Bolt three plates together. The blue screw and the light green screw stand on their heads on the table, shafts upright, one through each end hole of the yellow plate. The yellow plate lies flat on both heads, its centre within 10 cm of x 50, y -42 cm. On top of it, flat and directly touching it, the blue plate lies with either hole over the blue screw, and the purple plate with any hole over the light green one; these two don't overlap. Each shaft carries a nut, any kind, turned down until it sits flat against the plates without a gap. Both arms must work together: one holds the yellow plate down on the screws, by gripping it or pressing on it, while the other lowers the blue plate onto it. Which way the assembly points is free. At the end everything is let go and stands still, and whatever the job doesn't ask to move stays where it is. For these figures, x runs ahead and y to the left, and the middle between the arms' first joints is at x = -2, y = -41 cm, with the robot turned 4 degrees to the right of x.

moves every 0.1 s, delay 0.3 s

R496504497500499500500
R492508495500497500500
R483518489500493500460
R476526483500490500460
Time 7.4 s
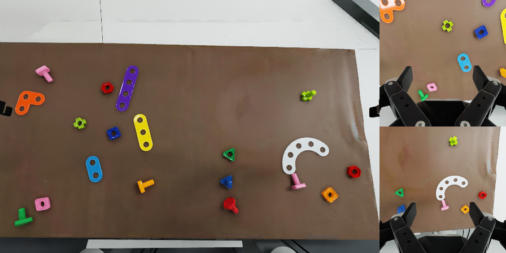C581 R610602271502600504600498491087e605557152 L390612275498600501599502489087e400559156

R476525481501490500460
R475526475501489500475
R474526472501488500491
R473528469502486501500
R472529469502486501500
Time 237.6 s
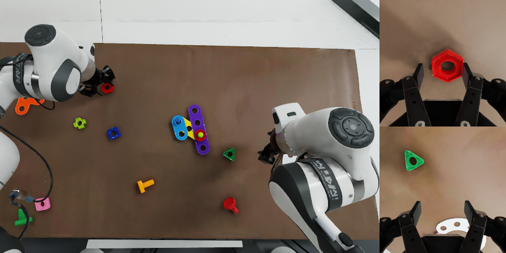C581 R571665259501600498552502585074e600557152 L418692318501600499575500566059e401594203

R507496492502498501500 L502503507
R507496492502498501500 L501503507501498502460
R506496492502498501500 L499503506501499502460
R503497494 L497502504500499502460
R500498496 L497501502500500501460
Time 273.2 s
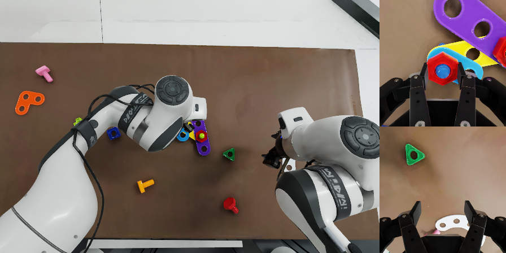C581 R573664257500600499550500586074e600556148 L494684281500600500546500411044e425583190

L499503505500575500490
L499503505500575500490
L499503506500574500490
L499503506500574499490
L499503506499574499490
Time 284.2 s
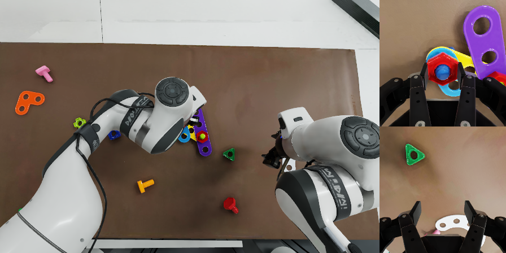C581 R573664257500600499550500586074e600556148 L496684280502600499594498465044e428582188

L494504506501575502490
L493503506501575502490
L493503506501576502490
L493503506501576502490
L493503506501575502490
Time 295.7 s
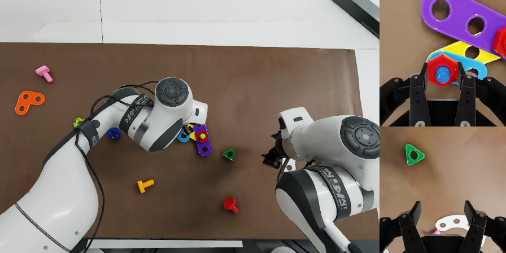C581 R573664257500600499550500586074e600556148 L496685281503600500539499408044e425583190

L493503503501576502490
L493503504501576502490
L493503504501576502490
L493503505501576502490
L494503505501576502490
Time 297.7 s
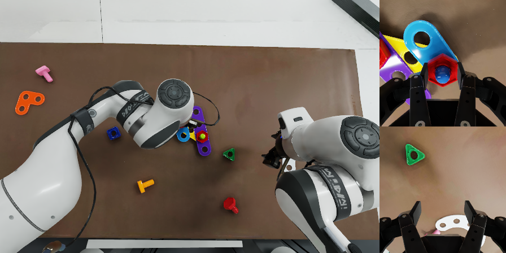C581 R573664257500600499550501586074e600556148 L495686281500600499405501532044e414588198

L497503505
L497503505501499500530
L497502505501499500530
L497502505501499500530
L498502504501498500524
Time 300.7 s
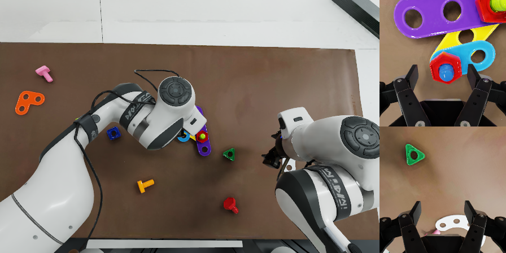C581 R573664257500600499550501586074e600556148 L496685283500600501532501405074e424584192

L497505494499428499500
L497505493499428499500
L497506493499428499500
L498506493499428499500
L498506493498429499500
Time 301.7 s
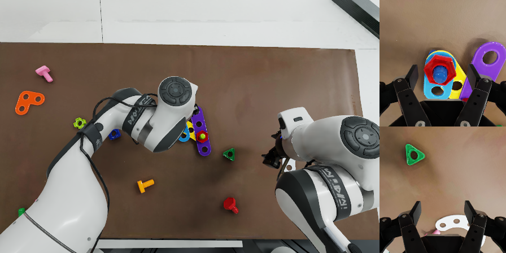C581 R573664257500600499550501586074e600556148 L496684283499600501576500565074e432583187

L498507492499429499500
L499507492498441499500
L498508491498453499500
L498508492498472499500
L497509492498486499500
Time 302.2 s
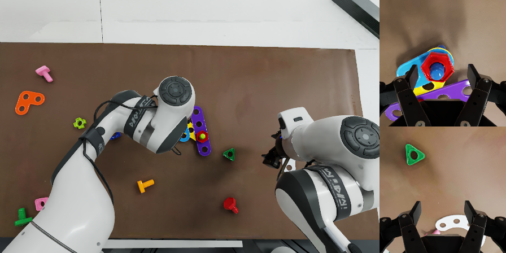C581 R573664257500600499550501586074e600556148 L496684283499600501495499600074e435583185

L498509491498494499500
L498509491498497499500
L499509491
L499509491
L499507492
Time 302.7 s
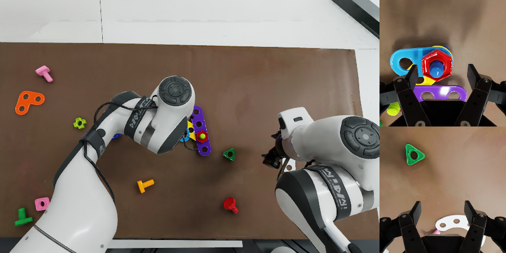C581 R573664257500600499550501586074e600556148 L495684284499600501477499597074e436582184

L499504494
L499501497
hold
hold
hold
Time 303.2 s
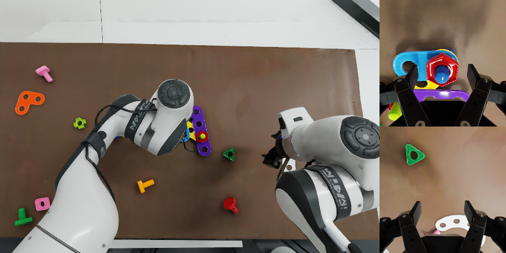C581 R573664257500600499550501586074e600556148 L495686281500600500476500597074e436582183

hold
hold
hold
L501501500499502500460
L501501500499503500460
L501501501499503500460
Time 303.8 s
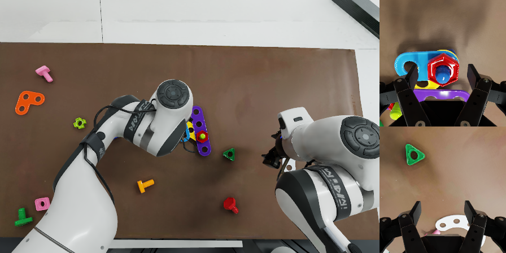C581 R573664257500600499550501586074e600556148 L495686281500600500476500597074e436582183

L500501501500502501460
L500501501500501501460
L500501501500500501460
L500502501500508501460
L500503501500516501490
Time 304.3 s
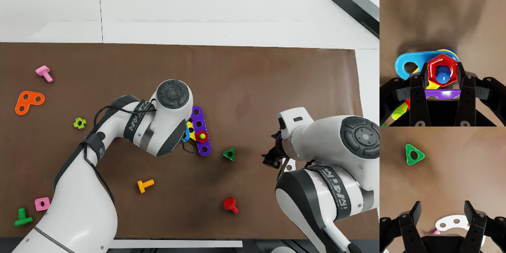C581 R573664257500600499550501586074e600556148 L495686281500600500479500598044e436582183

L500503501500537501490
L500503501500555501490
L499504501500568501490
L499503502500573501490
L499503502500575501490
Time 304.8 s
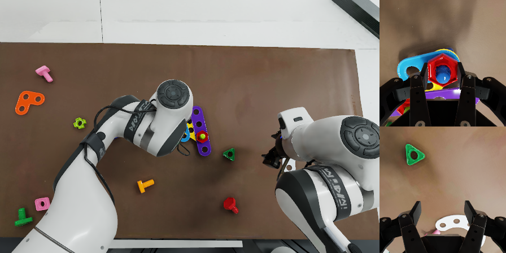C581 R573664257500600499550501586074e600556148 L495686281500600500520500598044e435582184

L499503502501576501490
L498504502501576501490
L498504503501576502490
L498504504501576502490
L498504504501576501490
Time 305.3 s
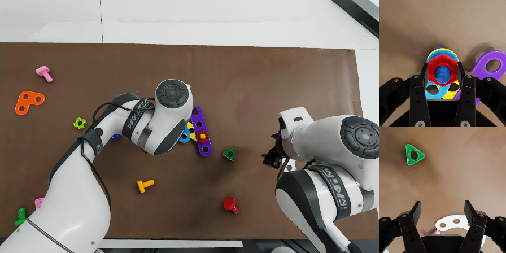C581 R573664257500600499550501586074e600556148 L495686280501600499594499535044e431582186

L497504505501575501490
L497504505501575501490
L497504505501576501490
L497504506501576502490
L497504506501576501490
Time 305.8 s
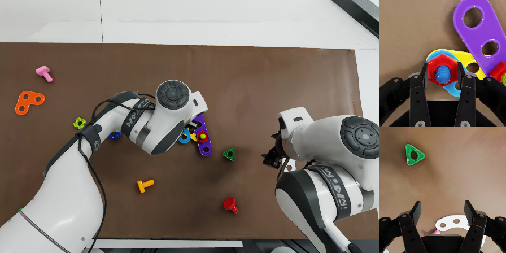C581 R573664257500600499550501586074e600556148 L496686280501600500584499446044e428582188

L497503507501575501490
L496504508501575501490
L496504508501575501490
L497503508501575501490
L497503509501575500490
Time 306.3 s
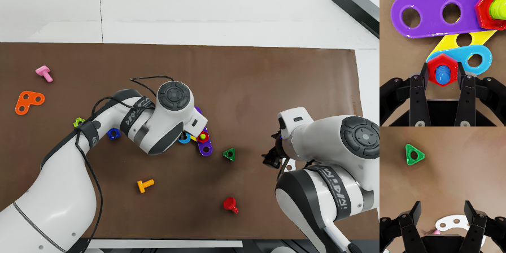C581 R573664257500600499550501586074e600556148 L496686279501600499497499400044e423583191

L497503509501575500490
L497503510501575500490
L497503510501575500490
L497503510501575500490
L498503510500561500490
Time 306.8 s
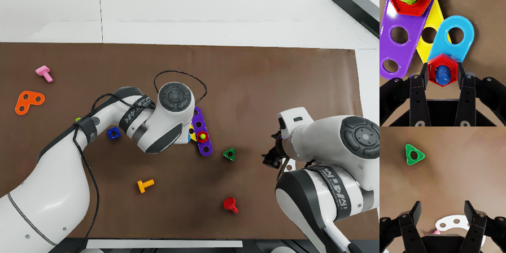C581 R573664257500600499550501586074e600556148 L495687279500600499408500460044e419584194

L498503511500547499490
L499503511500527499490
L499503511500514499490
L499503511501505500490
L499503511
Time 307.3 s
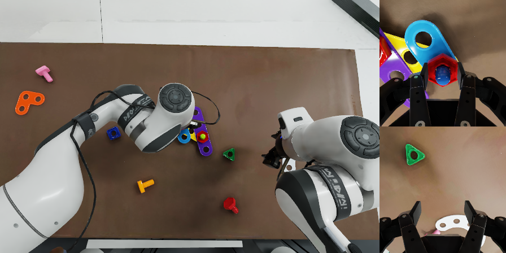C581 R573664257500600499550501586074e600556148 L495687279500600499404500528044e416586196

L499503511
L499502511
L499502511
L499502511
L499503510
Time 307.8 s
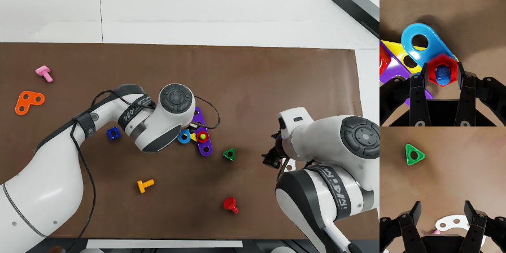C581 R573664257500600499550501586074e600556148 L495687279499600499405499532044e415586196

L500503507
L500503504
L500503503
L500503503
L500503503
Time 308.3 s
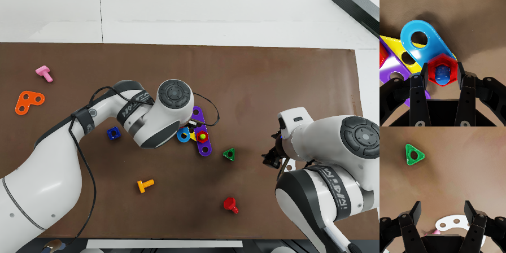C581 R573664257500600499550501586074e600556148 L495687281500600499405500532044e414588198

L500503502
L500503502
L500503502
L500503502
L500503502
L500503502
L500503502
L500503502501499500530
L500503502501499500530
L500503502501499500530
L501502501500499499524
L503497500501499499511
L503493499
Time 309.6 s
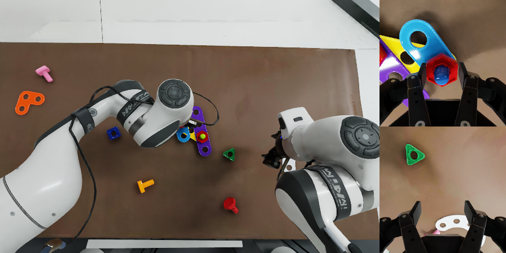C581 R573664257500600499550501586074e600556148 L494688281499600499405500532062e414589199

L502492498
L501492497
L500493496
L499494496
L498495496
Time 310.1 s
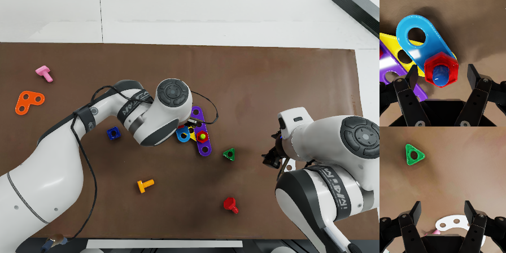C581 R573664257500600499550501586074e600556148 L495689282501600499405501531074e414590199

L497498496
L496500496499478501500
L496502496499455501500
L496502496498439501500
L498501496499432500500
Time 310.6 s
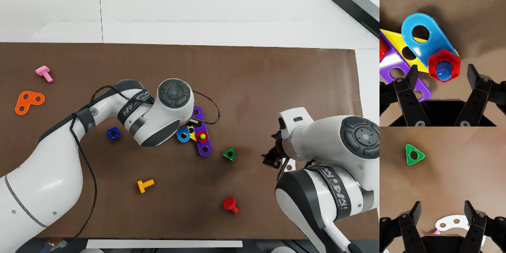C581 R573664257500600499550501586074e600556148 L496687282501600501403501526074e415588198

L499500497500430500500
L499500499500429499500
L499501499500429499500
L498502499500428499500
L499502498500428499500
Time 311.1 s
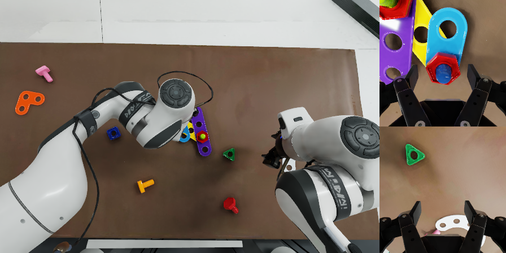C581 R573664257500600499550501586074e600556148 L495687282500600500425500434074e419586196

L499503497500428499500
L500503497500428499500
L499503497500428499500
L499504497500429499500
L499504497500429499500
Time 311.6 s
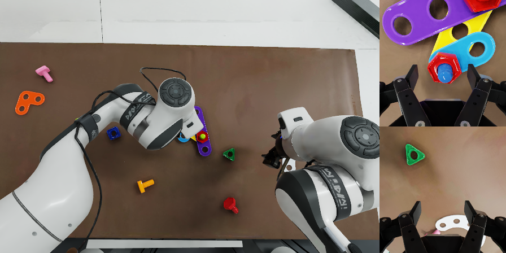C581 R573664257500600499550501586074e600556148 L495686282500600501503501400074e423585193

L499505496500429499500
L499505496499428499500
L499505495499428499500
L499505495499428499500
L500506496500429499500
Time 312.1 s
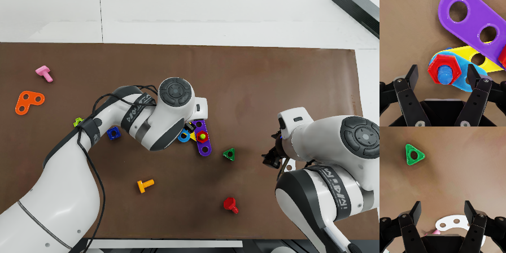C581 R573664257500600499550501586074e600556148 L495686282499600501589501455074e427584190

L500506495500429499500
L500507495500429499500
L499507494499429499500
L499507494499429499500
L499507494499429499500
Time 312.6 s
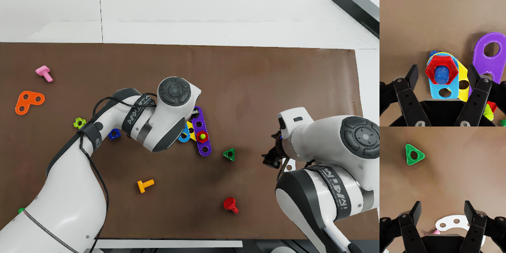C581 R573664257500600499550501586074e600556148 L495685283499600501587500549074e431583187

L499507494499429499500
L500508494499429499500
L500508493499441499500
L500509493499454500500
L500509493499472500500
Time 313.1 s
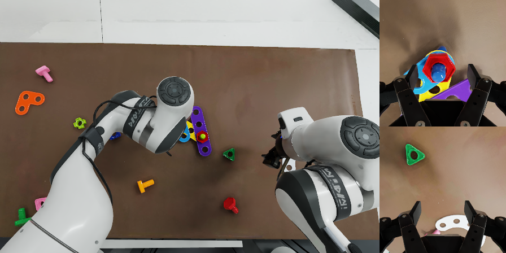C581 R573664257500600499550501586074e600556148 L495685283499600501510499600074e434583185

L500509493498486499500
L500509493498495499500
L499509493
L499509493
L500509493
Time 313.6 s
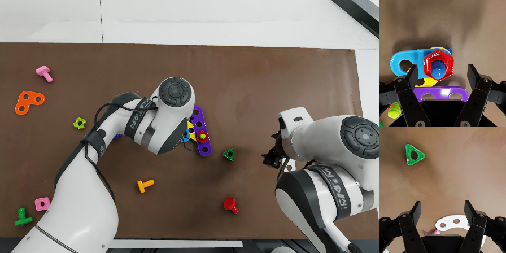C581 R573664257500600499550501586074e600556148 L495685283499600501478499598074e436583184

L500508494
L501506496
L501503498
hold
hold
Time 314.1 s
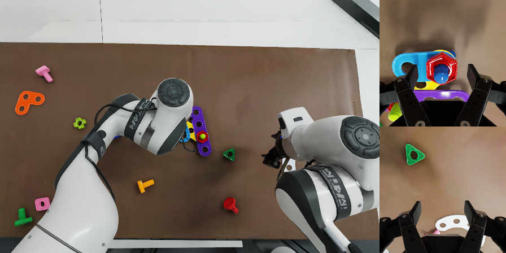C581 R573664257500600499550501586074e600556148 L495687281500600499477501597074e436582184

hold
hold
L500499501500502500460
L500499500500502500460
L500499500500502500460
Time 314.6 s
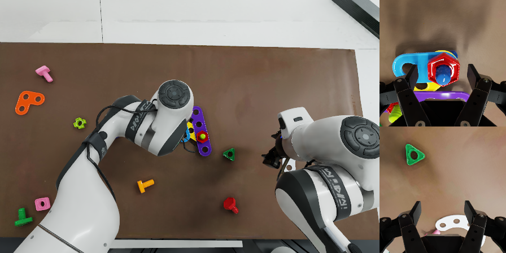C581 R573664257500600499550501586074e600556148 L495687281500600499477500597074e436582183

L500500500500501500460
L500500500500501500460
L500500500500500500460
L500501500500508500460
L500502500500516500490
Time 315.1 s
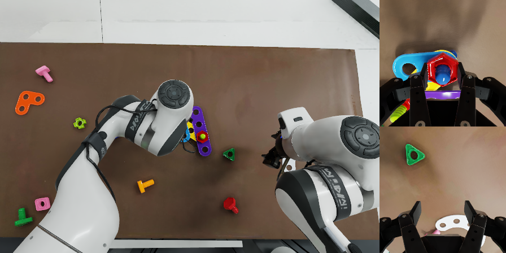C581 R573664257500600499550501586074e600556148 L495687281500600500479500598044e436582183

L500503500500534500490
L500503500500548500490
L500502501500558500490
L499503501500562501490
L498503502501564501490
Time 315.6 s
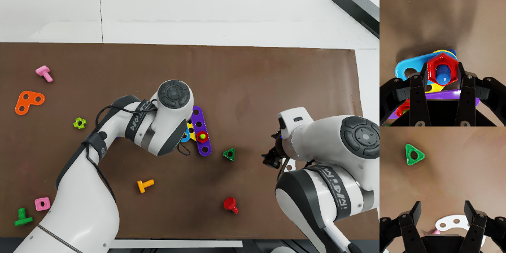C581 R573664257500600499550501586074e600556148 L495687281500600499509501600044e436582184

L498503502501564501490
L498503502501564501490
L498503502501564501490
L497503503501555501490
L497503503501545501490
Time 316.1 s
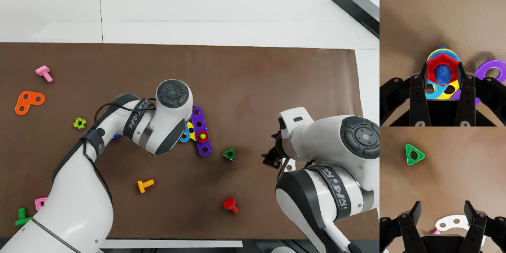C581 R573664257500600499550501586074e600556148 L496687281501600499580500559044e433582186

L497503504501528502490
L497503504501514502490
L497503504501506502490
L497503505501503502490
L497503505
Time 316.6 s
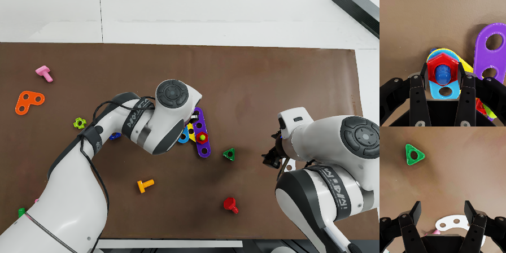C581 R573664257500600499550501586074e600556148 L496687280501600499600499510044e430582187

L497503505
L497503505
L498503505
L499503504
L500503503
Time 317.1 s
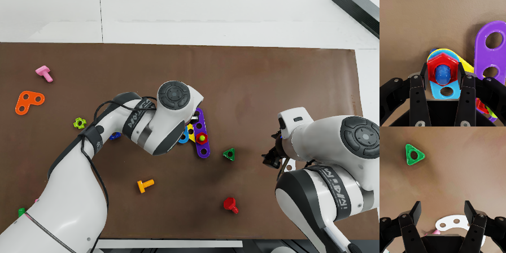C581 R573664257500600499550501586074e600556148 L495687280500600500600500506044e430582187

L500503503
L500502503
L500502503
L500502503
L500502503
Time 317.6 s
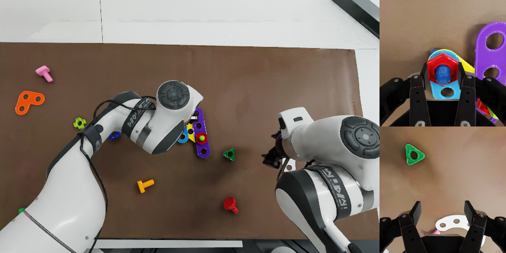C581 R573664257500600499550501586074e600556148 L495687281500600500600500507044e429582188

L500502502
L500502502
L500502502
L500502501
L500502501
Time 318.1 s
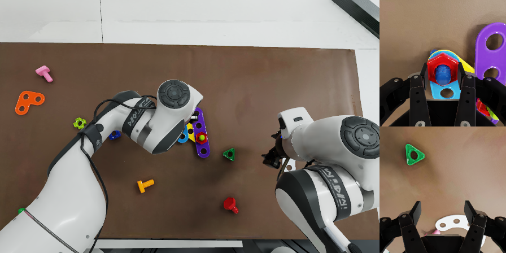C581 R573664257500600499550501586074e600556148 L495687281499600500600501507044e429583188

L500502501
L500502501
L500502501
L500502501
L500502501
L500502501500524500490
L500502500500548500490
L500503500500566499490
L501503499499574499490
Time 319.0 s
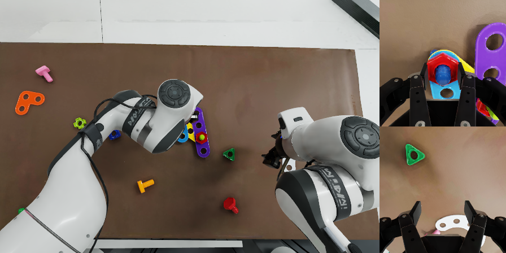C581 R573664257500600499550501586074e600556148 L495687281499600500600501495044e429583189

L502503497498566499490
L502503496498555499490
L503503494498535499490
L503503493498520499490
L503503492499511500490
